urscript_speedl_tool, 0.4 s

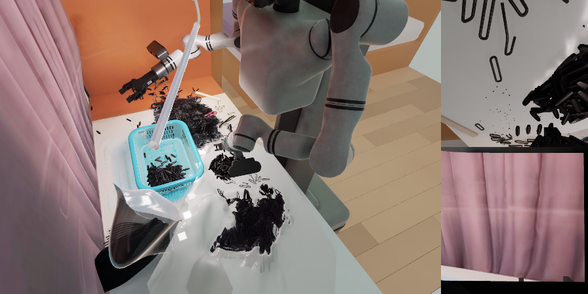R -356 575 833, -75 30 -59, -62 0 79, 62. L 18 692 670, -15 77 62, -97 0 -25, 4. Camera 707, 1 72 70, 100 -1 0

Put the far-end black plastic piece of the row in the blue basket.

speedl(in_tool([0.000, 0.000, 0.000, 0.00, 0.00, 0.00]), a=5) # right
rq_move(0) # right
speedl(in_tool([-0.031, 0.003, -0.038, -0.01, -0.02, -0.01]), a=5) # left
rq_move(255) # left
